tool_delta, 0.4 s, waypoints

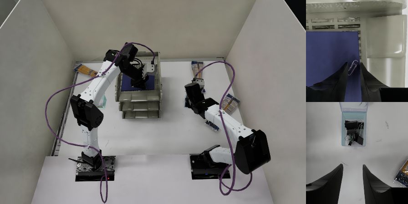R 212 827 481, 12 69 72, 99 -1 -15, 29. L -49 723 518, 68 73 -1, -1 0 -100, 17. Camera 968, -1 86 50, 100 1 0

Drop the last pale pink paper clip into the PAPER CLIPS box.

R500500500500500500499 L495499502500498499486
